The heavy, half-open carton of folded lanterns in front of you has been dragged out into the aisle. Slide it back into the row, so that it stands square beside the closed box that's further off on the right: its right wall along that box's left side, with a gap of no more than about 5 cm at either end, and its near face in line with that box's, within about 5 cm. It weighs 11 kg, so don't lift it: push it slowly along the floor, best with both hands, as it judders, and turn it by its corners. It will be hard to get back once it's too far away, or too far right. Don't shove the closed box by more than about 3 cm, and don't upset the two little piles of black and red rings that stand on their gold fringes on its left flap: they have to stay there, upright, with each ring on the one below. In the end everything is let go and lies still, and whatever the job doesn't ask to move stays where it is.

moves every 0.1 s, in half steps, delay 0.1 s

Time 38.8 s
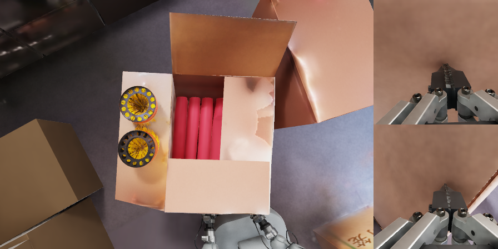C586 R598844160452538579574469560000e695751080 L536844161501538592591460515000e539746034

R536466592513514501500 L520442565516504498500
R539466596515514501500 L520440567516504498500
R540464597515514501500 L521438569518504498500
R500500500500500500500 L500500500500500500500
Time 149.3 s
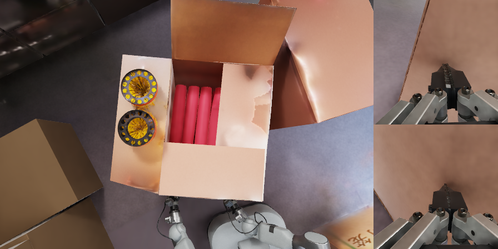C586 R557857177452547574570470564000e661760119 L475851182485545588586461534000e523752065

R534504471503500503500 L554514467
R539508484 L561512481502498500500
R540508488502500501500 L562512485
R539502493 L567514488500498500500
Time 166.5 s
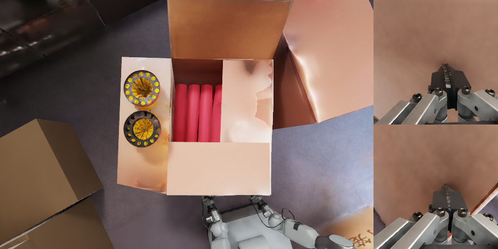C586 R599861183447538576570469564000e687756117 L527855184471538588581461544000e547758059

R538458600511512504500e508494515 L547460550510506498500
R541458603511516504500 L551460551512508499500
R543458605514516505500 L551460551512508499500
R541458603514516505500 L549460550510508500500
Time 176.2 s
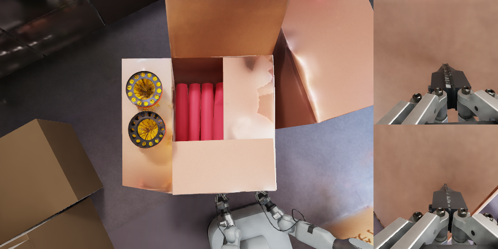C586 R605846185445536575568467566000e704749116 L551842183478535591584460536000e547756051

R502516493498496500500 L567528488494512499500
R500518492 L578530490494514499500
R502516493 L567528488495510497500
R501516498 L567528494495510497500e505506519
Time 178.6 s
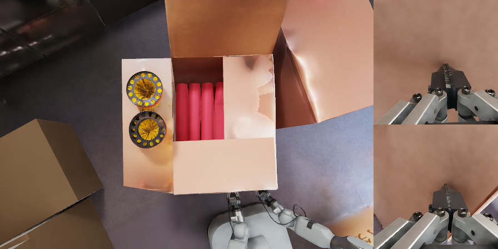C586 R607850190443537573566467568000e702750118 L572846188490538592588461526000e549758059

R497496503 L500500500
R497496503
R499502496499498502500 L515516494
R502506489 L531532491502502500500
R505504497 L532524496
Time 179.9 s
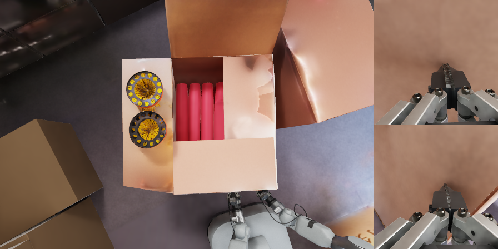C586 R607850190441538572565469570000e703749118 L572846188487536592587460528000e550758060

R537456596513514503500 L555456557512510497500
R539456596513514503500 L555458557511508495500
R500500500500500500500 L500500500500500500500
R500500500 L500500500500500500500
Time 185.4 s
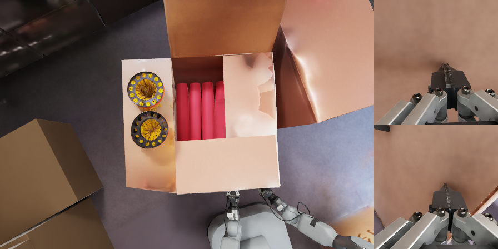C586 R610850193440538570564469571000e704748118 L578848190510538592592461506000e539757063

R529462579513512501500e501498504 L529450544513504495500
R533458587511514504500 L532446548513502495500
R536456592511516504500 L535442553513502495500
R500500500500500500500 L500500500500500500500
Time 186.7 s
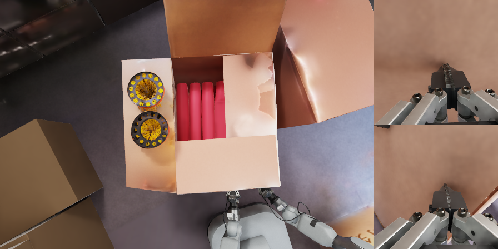C586 R610850193440537571563468570000e704749117 L578847190510537592592461506000e540757063

R504506491498502500500 L514516489
R505508488 L518520488
R504508489 L518518488
R502506491 L514514489
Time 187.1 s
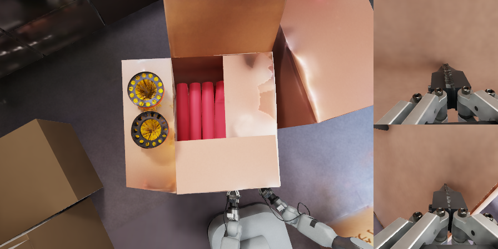C586 R611851193441537572564468570000e703749116 L578849190510536593592461506000e541758064

R502504491 L512510489
R502504491 L512510491
R500504492 L512510491
R501502496 L512510491
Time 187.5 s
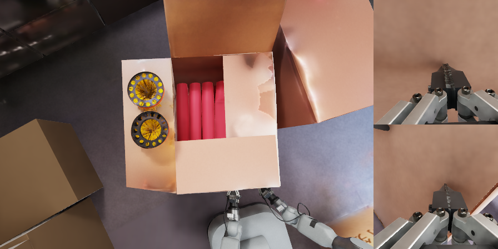C586 R611851192441537572564468570000e703749116 L579849190510536593592461505000e541758064

R501502496 L510508491
R499502496 L507506494
L503504495
L501502498
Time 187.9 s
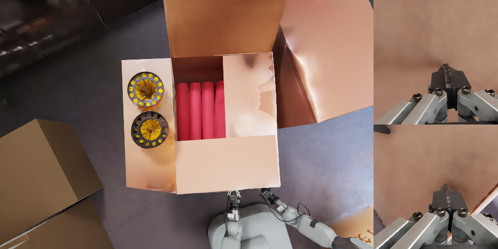C586 R611851192441537571564468570000e703749116 L580850189511537592592461505000e541758064

hold
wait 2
R503498505 L503492505498502499500
R505496511 L505484513
R507492519 L500478518
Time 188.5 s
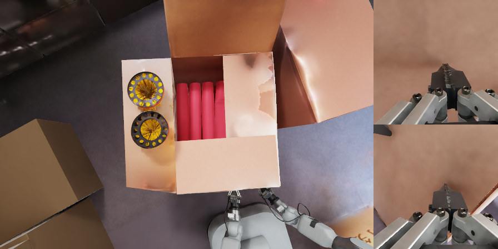C586 R611851192441538571564469570000e704749116 L581849190512539591592460505000e540758064

R506490523 L502480518
R508482535504504501500 L501478522504500499500
R513476546506508501500 L502472526507500496500
R519468561509510502500 L504462536509500496500
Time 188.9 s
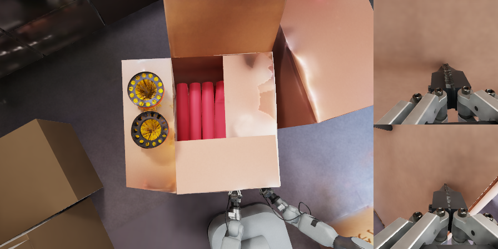C586 R612851193440538571564469570000e704748117 L581848191512539591591459505000e540758064

R523460579511512504500 L507452546512500497500
R526456584513512503500 L510448549514500497500
R530454592513512503500 L513444553514500497500
R532454593513512503500 L515444554514498497500
R535454594513512503500 L519446555514498497500
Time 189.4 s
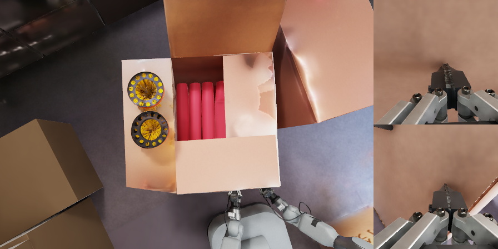C586 R612851193440538570563468571000e705748117 L581848191512539591591459505000e540758064

R538454598513514503500 L522446557514498497500
R537454596514514505500e502496510 L520446557514498497500
R500500500500500500500 L500500500500500500500
R500500500500500500500 L500500500500500500500
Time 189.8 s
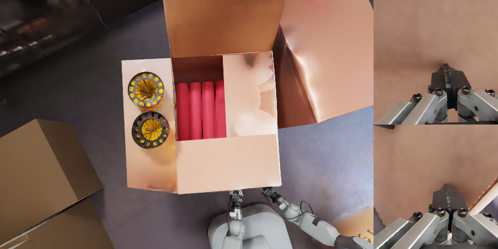C586 R613851194439538569562468572000e705748117 L583847192511538592591459506000e541758064

R495496503 L492494502
R495496503 L490494500
R497496503 L490496500
R497496503 L494498501
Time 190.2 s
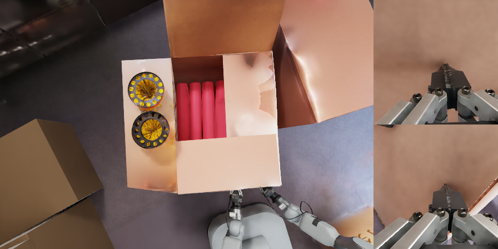C586 R613851194439538570562468572000e705748117 L583847191512538592591459505000e541758064

R497496503 L497498503
R497496503 L495498503
R496498501 L494502499
R496498499 L493508498
R495500497500502502500 L492514494500500502500
R499502494 L493512496
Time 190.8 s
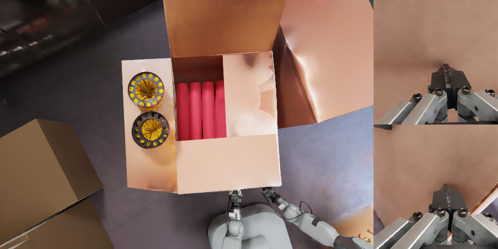C586 R612850194439537570563468571000e704748116 L581848190512538592591459505000e541758064

R500506492500502500500 L495512497
R503506495 L498506500
R503504495
R504502499 L499498504
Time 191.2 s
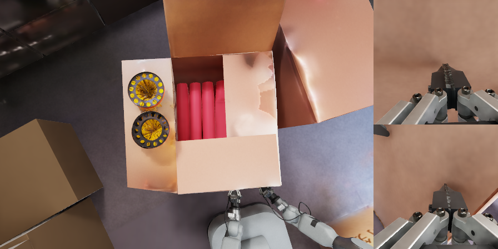C586 R612851193440537571563468570000e704749116 L581850190512538592591460505000e541758064

R504502499
R504502499
R504502499
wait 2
R507502504 L503496505499500502500
R510502508498502500500 L508490508
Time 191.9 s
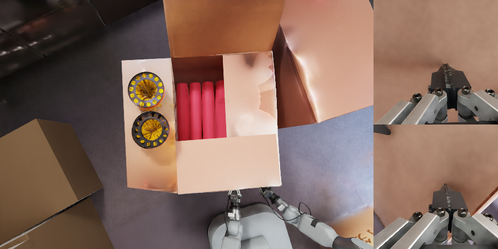C586 R612851193440537571563468571000e704749116 L580850190511539592592460506000e541758064

R511498514 L511482514
R506492517 L510482514
R507484531504502501500 L509478519504502501500
R509476545507506502500 L510470526508502498500
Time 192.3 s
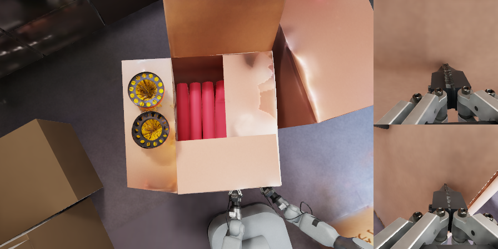C586 R614851194440538571564469571000e705748116 L581848191511539591592461506000e541758064

R514468560509510502500 L513460536512502497500
R520458577511512504500 L515448546514502497500
R522456583513512503500 L518446549514502497500
R526452591514512505500 L521442553514500497500
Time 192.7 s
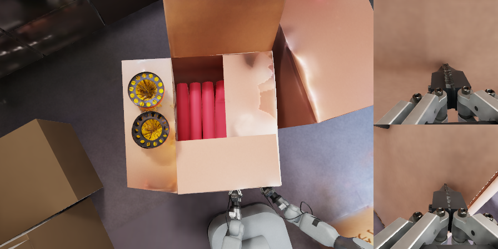C586 R614851194440538570563468571000e705748116 L581848191511539591592461506000e541758065

R528452592514512505500 L523442554514500497500
R532454593511512504500 L526442556513500495500
R533454595511512504500 L526442556513500495500
R500500500500500500500 L500500500500500500500
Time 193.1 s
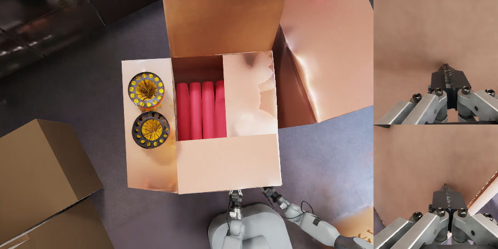C586 R614851195439538569562469572000e705748117 L582848192510539592592461507000e541758065

L500500500
R497496503 L494494499
R495496503 L494494499
R497496503 L496496501
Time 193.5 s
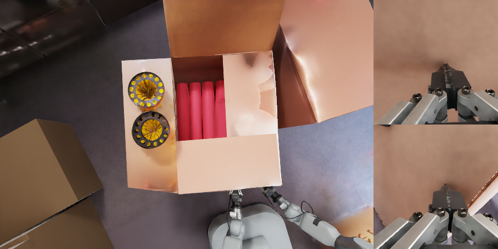C586 R614851195439538570562468571000e705748117 L582847192510539591592461506000e541758064

R497496503 L498498500
R497496503 L498498500
R494498501 L497502497502500500500
R491498498 L499506494
R490500494 L500512492502502500500
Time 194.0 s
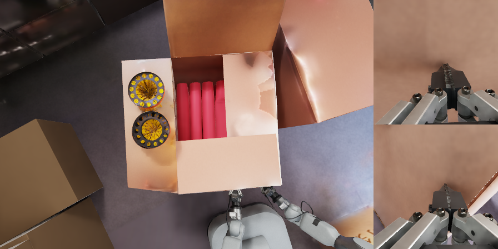C586 R614851195440538570563468571000e705748117 L581847191510538592592461506000e541758064

R487500491 L504514491
R490502492 L500512492
R496502493 L503506497
R497502495 L504502499
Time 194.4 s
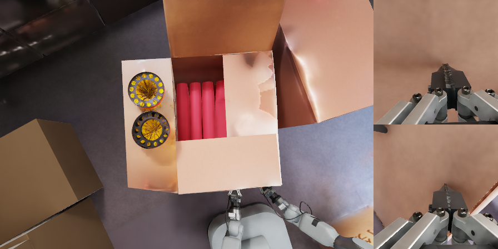C586 R613851194440537571563468571000e705748116 L581849190511537592592461505000e541758065

R497502497
R497502497
R497502497
R497502497
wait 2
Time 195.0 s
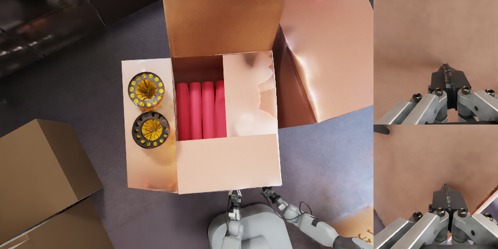C586 R612851194440538570563468571000e704748116 L581849190511538592592461505000e542758065

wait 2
R505498503500500502500 L503494505
R508498508 L507488511
R510496514 L508482517
R509492520 L506482517
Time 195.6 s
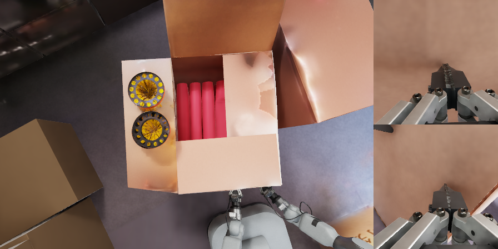C586 R613851194439537570563469571000e704748116 L583848192511538592592460505000e541758065

R513482536504506501500 L505478519503502497500
R515474548507508502500 L506470525507502496500
R519466561509510504500 L508460535510500498500
R525458578511512504500 L511450545512500497500
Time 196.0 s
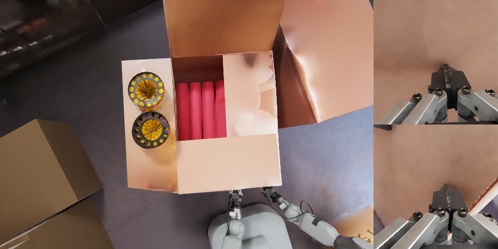C586 R613851195439538570563469571000e705748117 L583848192512538592591460505000e541758065

R528454584511514504500 L514446548514500497500
R530452590514514505500 L514442552514500497500
R534452593514514505500 L519442553513500495500
R537452594514512505500 L521444555513498495500
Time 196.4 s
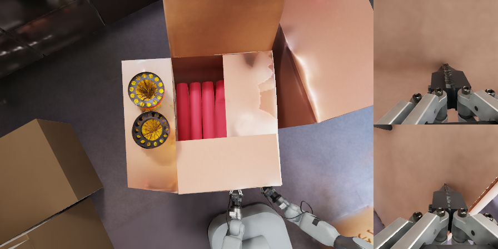C586 R614851195439537570562469572000e705748117 L583848192512538592591460505000e541758065

R500500500500500500500 L500500500500500500500
R500500500500500500500 L500500500500500500500
R497496503 L494494499
R497496503 L491496498
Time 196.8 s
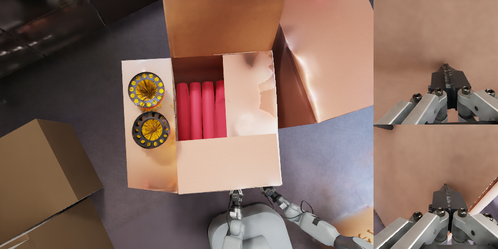C586 R614851195438537569562468572000e705748117 L583847192511538592591460505000e541758065

R497496503 L492496500
R497496503 L494498499
R497496503 L494500499
R497496503 L494500499
R497496503 L494500499
R499496486 L496500482
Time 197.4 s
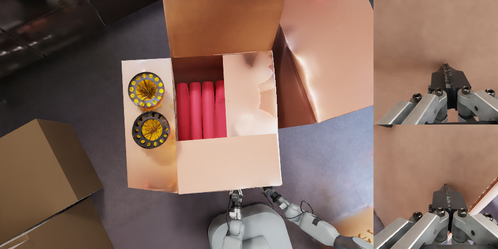C586 R614851195439537570562468572000e705748117 L583847192512537592591459505000e541758064

R499496469 L500500467
R495502468500502500500 L475500465498502500500
R492508475498504499500 L446498474498504500500
R488506484498504500500 L441496485499504502500
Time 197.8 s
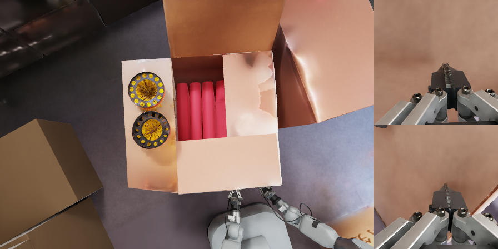C586 R612850191440537571564468570000e704749115 L577846186512538592591460505000e536756060

R485504489500504500500 L444496491496504501500
R486508493500506498500 L443494493496506499500
R490508494 L441494495
R490508494498506500500 L441496495499504502500
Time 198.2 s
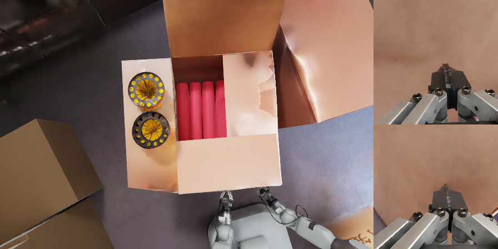C586 R608851190442537573566469568000e702750113 L564846185514540591592460503000e528752058

R491508498500508500500 L441494495
R488508495 L441496495499504502500e475486490
R491510496500504498500 L444496497
R491510498500506498500 L437496494496504501500
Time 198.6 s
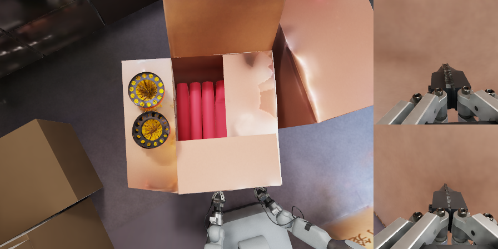C586 R605851190445536576569468565000e698752112 L553844184517540590592460500000e521749056

R489506496 L440500492
R493508498500506498500 L439494496498504500500
R493510498499508496500 L439494496498506500500
R486506495 L436498497
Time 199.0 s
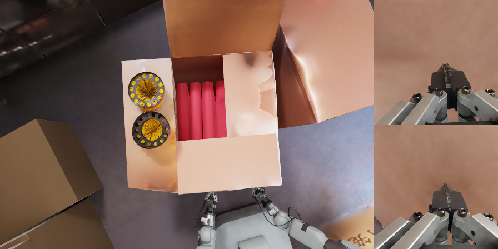C586 R602852189449537578572468562000e695754111 L541843183520542588592461498000e515746055

R489506496498504500500 L439498496497502503500
R491508498500506500500e480510484 L439498494496504499500
R491508496 L436496497
R495510495498506499500 L436498497499504502500
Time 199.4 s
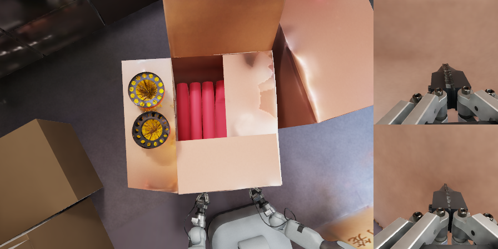C586 R598852189450536579573469560000e691756109 L530842182521544587592461497000e510742056

R494510499499508496500 L437498494497506503500e466480514
R489508496500506500500 L436498497
R491508496500504500500 L441500495496504501500
R494510499500506498500 L440502492496506499500
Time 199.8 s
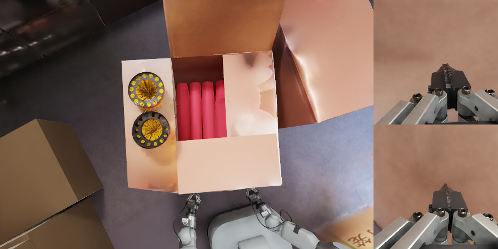C586 R596853189454536581576469557000e687757107 L518841181524545586592461495000e504738058

R489508498 L433498495
R488506503500506498500 L434498501497502503500
R492508510500508498500 L435500503496504501500
R488506509 L433496506
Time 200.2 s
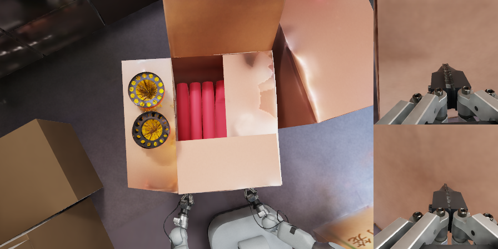C586 R592854189458537583578469554000e683758107 L505841181527547584592462492000e501737061

R498506517 L462500511
R508506523 L490504519
R501496522e501498522 L501498520
R494490518e505498521 L500492516
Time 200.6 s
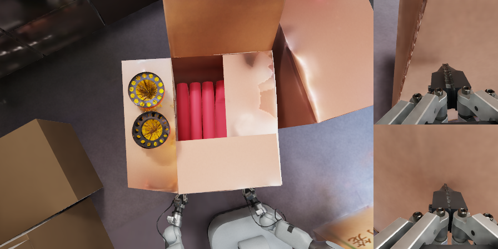C586 R591854192459537583579469553000e680759108 L499840184525547584592462493000e500736064

R489486515 L499490515
R491486514 L495486515
R486482518 L489472529506500501500
R482476521505500505500 L479456542511498502500
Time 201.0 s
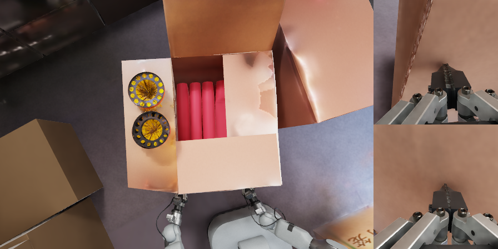C586 R590853193460539583578468553000e681759110 L499838186526548584592462493000e499736065

R475468526506500509500 L471438558515494503500
R469462532506500509500 L464420574521494503500
R465458533506498509500 L459412580523494503500
R459456536506500509500e488500528 L455406587526492504500
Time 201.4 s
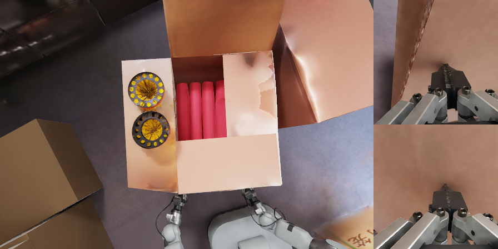C586 R590853193460538583579469553000e681759111 L499838186527548584592462492000e499736065

R459456536508500508500e486500528 L455406587524492505500
R500500500500500500500 L500500500500500500500
R500500500500500500500 L500500500
R509496504 L507492502
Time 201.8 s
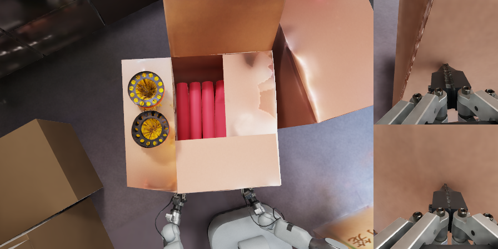C586 R589852193459538583579469553000e681759112 L498838187526548584592463492000e499736065

R511498502 L507492502
R509498502 L507494502
R509500502 L505496503
R509500502 L505496503
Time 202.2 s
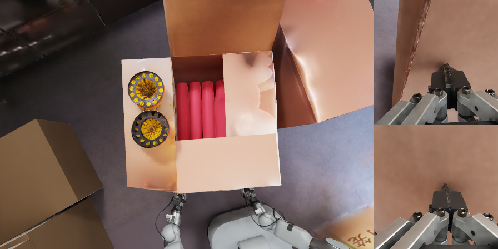C586 R589852193459537583579469552000e681759112 L498837187526547584592463492000e499736065

R509502502 L505496503
R507502502 L502498501
R507502502
R514516497 L507514494
R520532489501500496500 L511530485498502499500
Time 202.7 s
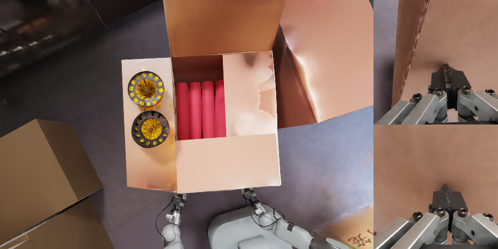C586 R590852193459537584580470552000e681759112 L498837187526546585592463492000e499736065

R511522495 L506524490
R488496503 L492506502
R478482509 L488492511
R479480513 L488490511
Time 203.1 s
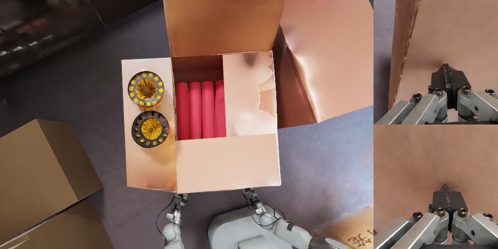C586 R591854193461538584579467552000e681759112 L500839187528547584592461491000e500737066

R479480515501500504500 L482472527507498502500
R474474521504500507500 L472452546513496503500
R469466526506500509500 L463434560517494504500
R463460534507500511500e488500526 L456416576521492503500
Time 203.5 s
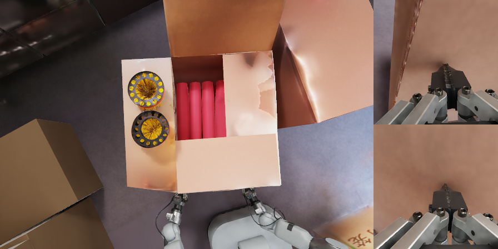C586 R591854193461539583579468552000e681759112 L500839187528548583592462491000e500737066

R461460534506500509500e486500526 L454410583523492503500
R458460533508498508500 L450404590523492503500
R459460534508500508500 L451406588523494503500
R500500500500500500500 L500500500500500500500
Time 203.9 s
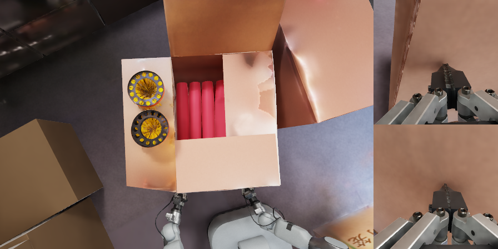C586 R590854193461538584580468551000e680759113 L499838187529547583592461490000e500737066

L500500500500500500500
R506498501 L505490505
R506500501 L505492503
L503492503
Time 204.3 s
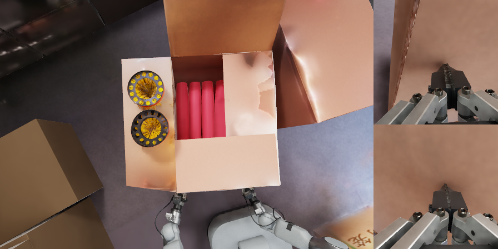C586 R591853193461538584580468552000e681759113 L499837187528547584592462490000e499736067

L503494503
L501496504
L501496504
L501496504
R499508494 L497512495
R497514486 L492528485498498500500
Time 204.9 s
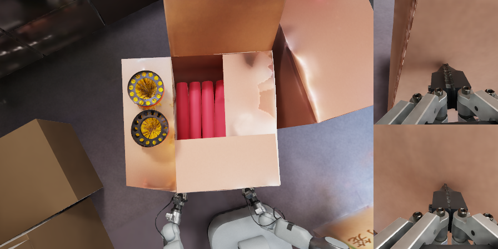C586 R591853193461537584580469551000e681759113 L499837187529546584592462489000e499737066

R490506492 L490522492
R480492501 L489510498
R475482508 L489496505
R476480512 L488492509
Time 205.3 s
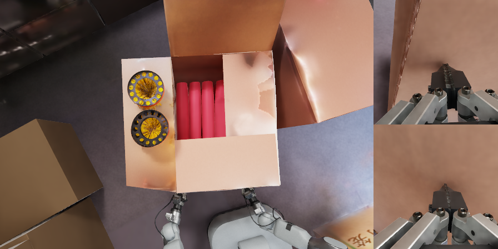C586 R590854193462539584580468551000e680759113 L499839187528547584592461491000e500737067

R475478514503498505500 L478472528505498503500
R472472519506498509500 L470452546513494503500
R465464525506498509500 L461434561517492504500
R458458531508498508500 L455416577522492505500
